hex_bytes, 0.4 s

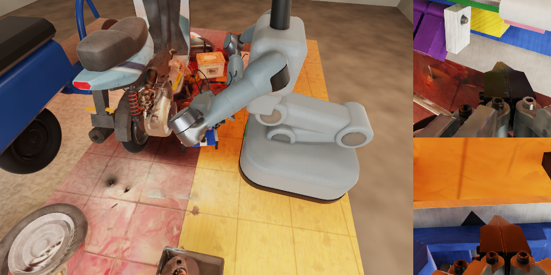R 62 1012 939, -34 94 -4, 10 0 -99, 0. L -78 929 909, -26 90 35, 20 41 -89, 0. Camera 1126, 0 76 65, 100 0 0

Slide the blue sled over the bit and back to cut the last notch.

800800800800800800FFF89D94A4907F9805803FFF
